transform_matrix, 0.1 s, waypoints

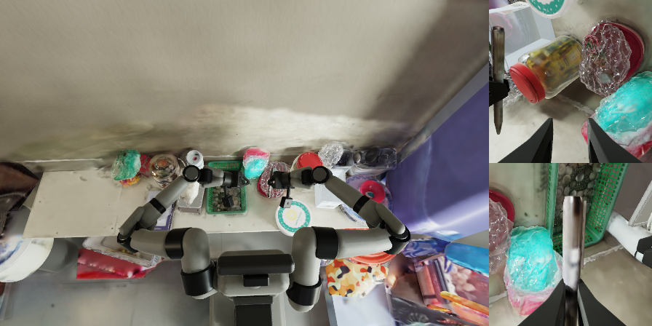R 375 -103 281, 25 55 -79, -14 83 54, 8. L 382 4 275, 14 -72 -68, 27 69 -67, 25. Camera -90 35 1350, 46 -3 -89, -4 -100 1
right matrix: -0.957 -0.142 0.252 0.375 0.023 0.832 0.554 -0.103 -0.288 0.536 -0.793 0.281; gripper: 0.008
left matrix: -0.953 0.270 0.139 0.382 0.090 0.687 -0.721 0.004 -0.290 -0.674 -0.679 0.275; gripper: 0.025

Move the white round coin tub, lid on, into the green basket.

right matrix: -0.956 -0.116 0.269 0.380 0.046 0.847 0.530 -0.137 -0.289 0.519 -0.804 0.285; gripper: 0.000
left matrix: -0.954 0.266 0.138 0.373 0.087 0.688 -0.721 -0.002 -0.287 -0.676 -0.679 0.265; gripper: 0.026
